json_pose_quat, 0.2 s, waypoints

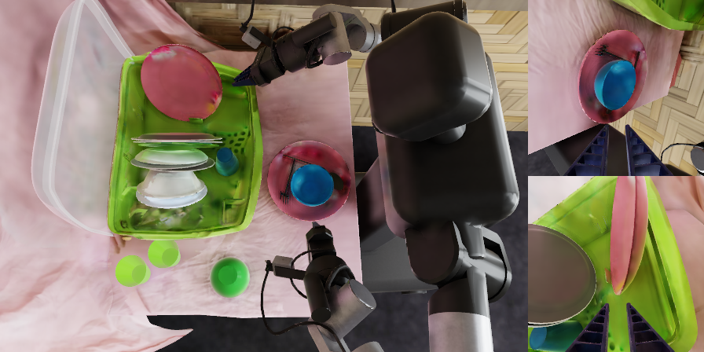R 364 -295 183, 83 3 -55, -26 -87 -43, 20. L 194 98 184, 8 -70 -71, 8 -71 70, 19. Camera 320 284 1261, -1 -28 -96, -100 5 0
{"right": {"position": [0.364, -0.295, 0.183], "rotation": [0.133, -0.853, 0.221, -0.453], "gripper": 0.020}, "left": {"position": [0.194, 0.098, 0.184], "rotation": [0.377, 0.924, 0.054, 0.022], "gripper": 0.019}}

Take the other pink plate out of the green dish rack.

{"right": {"position": [0.381, -0.309, 0.192], "rotation": [0.072, -0.850, 0.210, -0.477], "gripper": 0.021}, "left": {"gripper": 0.020}}
